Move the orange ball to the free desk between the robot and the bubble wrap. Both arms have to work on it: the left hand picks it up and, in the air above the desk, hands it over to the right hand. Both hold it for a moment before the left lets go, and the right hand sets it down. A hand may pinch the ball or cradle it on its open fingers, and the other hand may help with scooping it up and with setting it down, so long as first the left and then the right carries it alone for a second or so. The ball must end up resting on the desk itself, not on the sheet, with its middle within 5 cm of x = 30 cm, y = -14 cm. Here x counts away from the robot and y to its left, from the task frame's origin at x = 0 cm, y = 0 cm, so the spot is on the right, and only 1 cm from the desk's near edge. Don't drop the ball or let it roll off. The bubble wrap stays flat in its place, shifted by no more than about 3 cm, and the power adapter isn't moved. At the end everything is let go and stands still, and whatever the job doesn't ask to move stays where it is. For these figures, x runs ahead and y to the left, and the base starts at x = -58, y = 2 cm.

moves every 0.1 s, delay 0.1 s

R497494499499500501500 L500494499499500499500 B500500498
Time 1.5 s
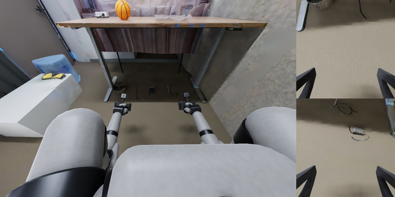C545 R584654384514564576598478501089e573604266 L444656382488566574598519499090e455603265

R494490498498501503500 L500487499499499498500
R489476497497501506500 L502472499498499495500
R485468494495502508500 L500463497496498494500
R480456494495502509500 L500452497496498494500
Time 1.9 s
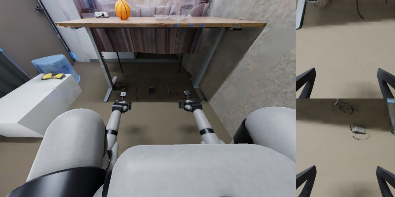C545 R582647383512567573598482500089e573604266 L445650380491570571599513499090e454603265

R477452494494502509500 L501446497496498493500
R476446496495501508500e483497517 L501441498496498494500
R477443498496501507500e481495522 L502440499497498494500
R476445498496500507500 L503440499498499495500
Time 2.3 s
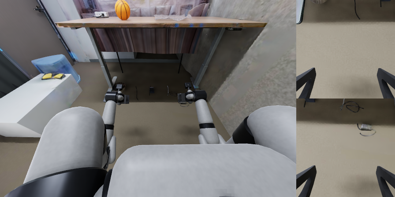C545 R574628380506574567600493499089e570603270 L445631377495576565600505502090e452601268

R476445498497499506500 L503440500498500496500
R477444499499497504500 L503441501499502498500
R479446501503495502500 L504440502501504499500
R489466498499497500500 L500462502
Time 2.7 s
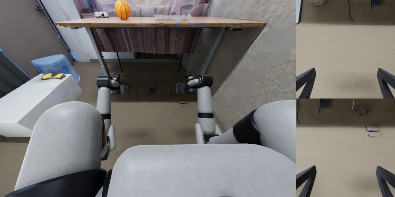C545 R564608380498576565600501502089e566598279 L448609377502578562600498499090e451595275

R492465498501497499500 L493461500501501502500
R492473498497499499500 L495475499
R486464499501496500500 L500462500500502501500
R489474497496499500500 L501470501
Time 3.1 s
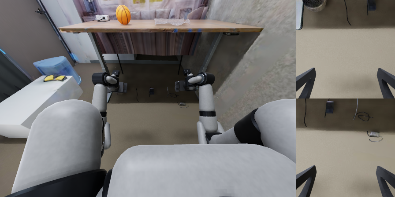C545 R561604379496575566600500505089e568597280 L448606377503578563600499497090e447593276

R485464499501496500500 L502459500501503500500
R488472497497498500500 L502469501
R486464498501496500500 L502459500501503500500
R490474498499498500500 L500469501
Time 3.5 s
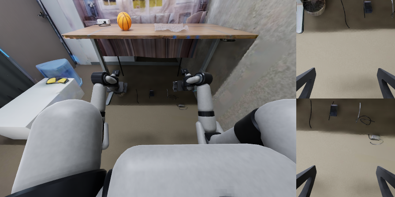C545 R557603379494574567600500508089e567598280 L448605376505577563600499494090e445593276

R492484497496500500500 L501481501
R489474498498498500500 L501469501501502500500
R489477497497498500500 L502476499
R487465498500496500500 L501460500501502501500
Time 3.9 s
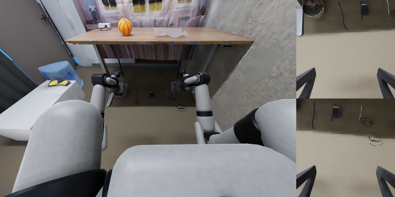C545 R554604379493575566599500510089e567598280 L449606376507577563600499492090e444593275

R490473497498498500500 L500469501
R486464498501496500500 L502459500501503500500
R490473497498499500500 L501469501
R488463498501497501500 L502459500501503500500
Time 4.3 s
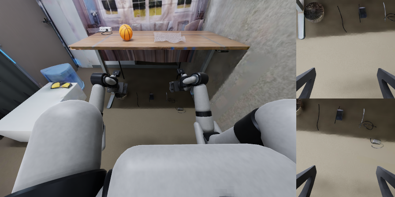C545 R551603379491574566599500513089e566598280 L449605376508577564599499489090e442592274

R491473497498498500500 L501469501
R488463498500496500500 L502458500501503500500
R491473497498498500500 L500469501
R491463498500496500500 L502458500501503500500
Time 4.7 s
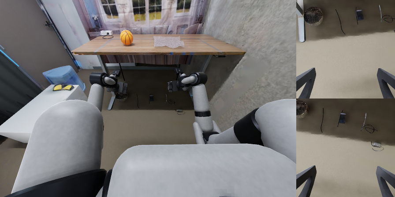C545 R547602379489574567599500516089e566598280 L450604376510576564599499486090e440591274

R492472497498497500500 L501468501
R491462498500495500500 L502458500501504500500
R493471497498498499500 L500468501502503501500
R492461498501496500500 L500457500502504501500
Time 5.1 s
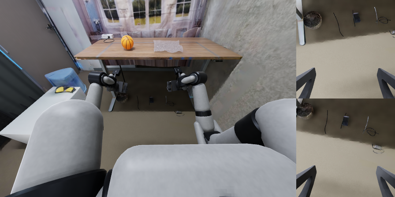C545 R545601378486573567598500520089e567597281 L450603376513576564598499482090e438590273

R493472497498498499500 L501469500
R492461498500495500500 L501458499500503500500
R494471497497497499500 L500468500
R494461498500496500500 L501457500501504500500e487456500
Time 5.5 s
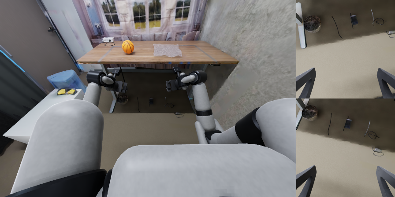C545 R543599378483573567597501525089e568596281 L451601375515575564598499478090e435588272

R495473497498498499500 L500468501502503500500e487459495
R493462498500495500500 L496457501502503502500
R494472497498498499500 L497471500
R495461498500496499500 L499459499500503501500
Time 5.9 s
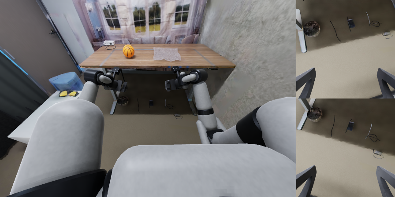C545 R541598377480572566596500529089e570595282 L451599375519574564596499474090e431585271

R495472497498498499500 L501469500
R493461496498496499500 L501458500501504500500e487453499
R492450498501493500500 L501445500501506500500e483446502
R494460497498497499500 L497457501501503502500
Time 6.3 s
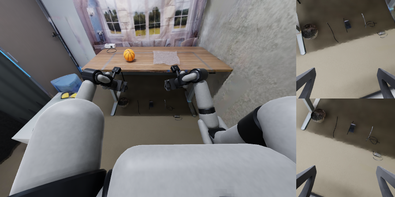C545 R539596377477572565594500534089e572594283 L453597374523574563595498468090e428582271

R496457498501496500500 L497454502502503501500
R497473496497499499500 L500472499
R495463497499496500500 L499461499500503500500e487451497
R497472498498499499500 L500469500e488454495
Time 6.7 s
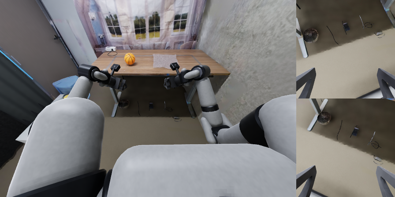C545 R537592376473571565592501538089e575591284 L453594374526574562593498464090e424577271

R495466497498498499500 L495463501501502502500
R494461496498497499500 L496458500501503501500
R494466496498496499500 L499462499501503500500
R497472498498498498500 L499468501502502500500
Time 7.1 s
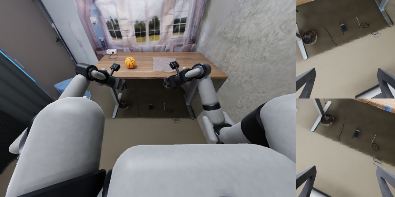C545 R536589376470571564591500542089e577590285 L452592373528574561592498460090e420572269

R497487497 L500480502e495471497
R499496498 L499490501e496482498
R499502498 L499497501
R499504498 L497498502
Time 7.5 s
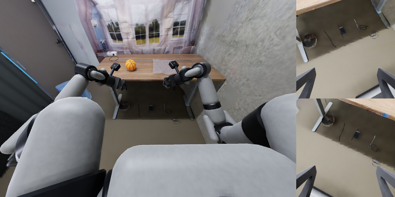C545 R535589376470571563590500543089e578589286 L453592373530573562591498458090e418570268

R499504498 L497498502
R499504498 L497499501
R500503498 L498499501
hold
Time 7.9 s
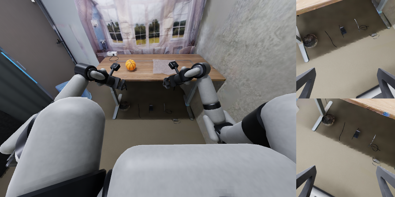C545 R535590375470572563590500543089e578589286 L453592373529573562591499458090e418570269

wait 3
B505501500
B510502500
B515503500
B518504500
B519504500
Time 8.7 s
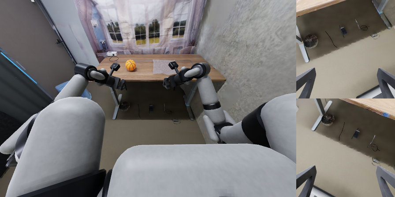C545 R535590375470572563590499543089e578589286 L452592373529573562591499459090e418570268

B519504500
B519504500
B519505500
B519505500
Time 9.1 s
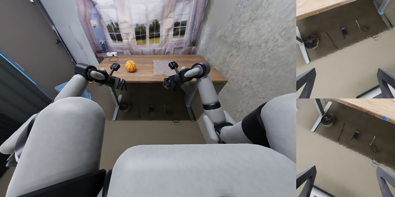C545 R535590375470572563590499543089e578589286 L452592373529573562591499459090e418570268

B519505500
B519505500
B519504500
B519504500
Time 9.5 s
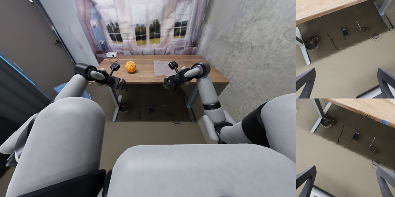C545 R535590375470572563590499543089e578589286 L452592373529573562591499459090e418570268

B519504500
B519505500
B519505500
B519505500
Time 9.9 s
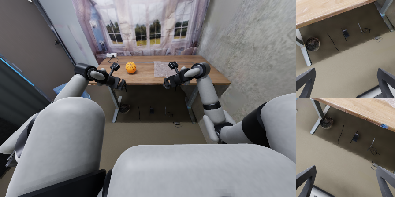C545 R535590375470572562590499543089e578589286 L452592373529573562591499459090e418570268

B519505500
B519504500
B519504500
B519504500
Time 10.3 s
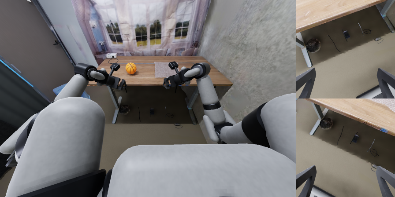C545 R535590375470572562590499543089e578589286 L452592373529573562591499459090e418570268

B519505500
B519505500
B519505500
B519505500
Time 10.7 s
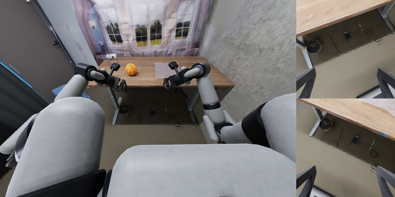C545 R535590375470572562590499543089e578589286 L452592373529573562591499459090e418570268

B519505500
B519504500
B519504500
B519504500
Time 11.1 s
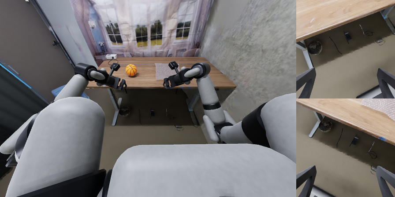C545 R535590375470572562590499543089e578589286 L452592373529573562591499459090e418570268

B519505500
B519505500
B519505500
B519505500
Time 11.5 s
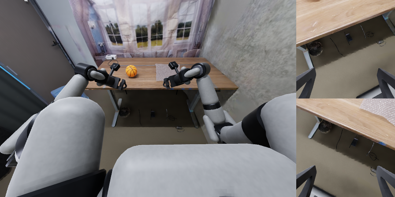C545 R535590375470572562590499543089e578589286 L452592373529573562591499459090e418570268

B519504500
B519504500
B519504500
B519505500
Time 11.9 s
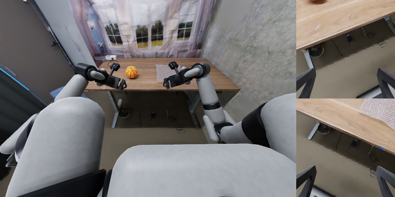C545 R535590375470572562590499543089e578589286 L452592373529573562591499459090e418570268

B519505500
B519505500
B519505500
B519505500
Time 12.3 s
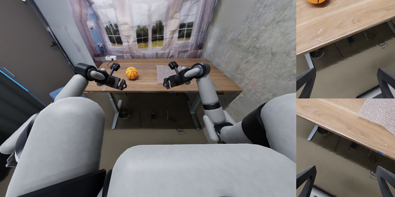C545 R535590375470572562590499543089e578589286 L452592373529573562591499459090e418570268

B519504500
B519504500
B519504500
B519505500
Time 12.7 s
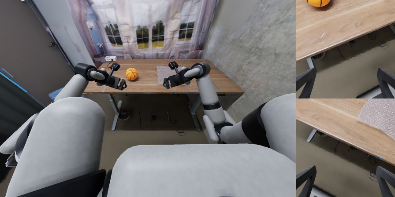C545 R535590375470572562590499543089e578589286 L452592373529573562591499459090e418570268

B519505500
B519505500
B519505500
B519504500
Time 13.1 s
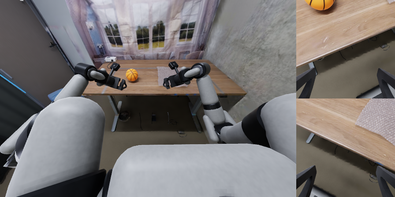C545 R535590375470572562590499543089e578589286 L452592373529573562591499459090e418570268

B519504500
B519504500
B519505500
B519505500
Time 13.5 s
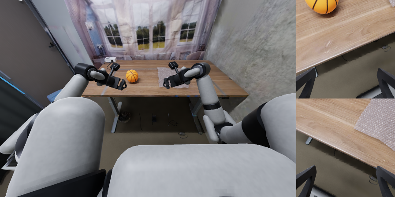C545 R535590375470572562590499543089e578589286 L452592373529573562591499459090e418570268

B519505500
B519505500
B519505500
B519504500
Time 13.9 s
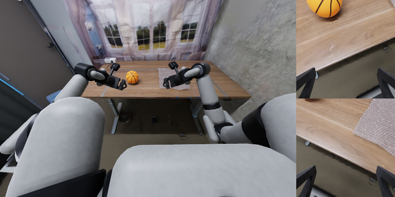C545 R535590375470572562590499543089e578589286 L452592373529573562591499459090e418570268

B519504500
B519504500
B519505500
B519505500
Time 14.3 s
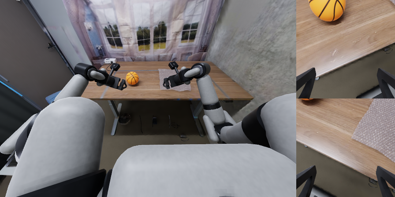C545 R535590375470572562590499543089e578589286 L452592373529573562591499459090e418570268

B519505500
B519505500
B519504500
B519504500
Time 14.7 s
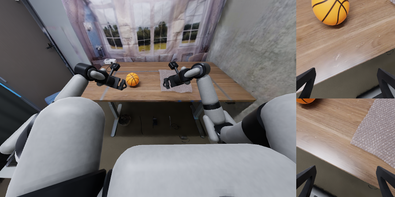C545 R535590375470572562590499543089e578589286 L452592373529573562591499459090e418570268

B519504500
B519505500
B519505500
B519505500
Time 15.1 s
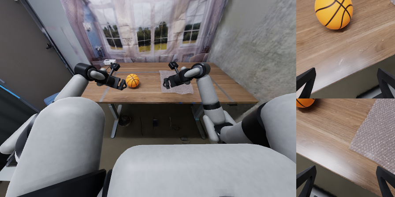C545 R535590375470572562590499543089e578589286 L452592373529573562591499459090e418570268

B519505500
B519505500
B519504500
B519504500
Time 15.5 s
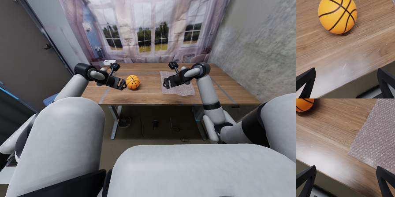C545 R535590375470572562590499543089e578589286 L452592373529573562591499459090e418570268

B519504500
B519505500
B519505500
B519505500
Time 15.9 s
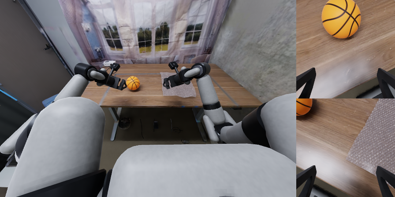C545 R535590375470572562590499543089e578589286 L452592373529573562591499459090e418570268

B519505500
B519504500
B519504500
B519504500
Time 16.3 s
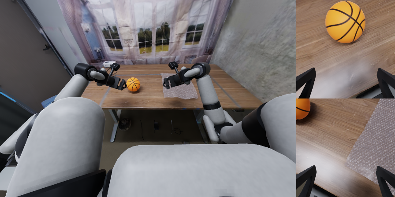C545 R535590375470572562590499543089e578589286 L452592373529573562591499459090e418570268

B519505500
B519505500
B519505500
B519505500
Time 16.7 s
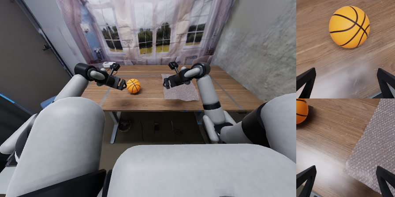C545 R535590375470572562590499543089e578589286 L452592373529573562591499459090e418570268

B519504500
B519504500
B519504500
B519505500
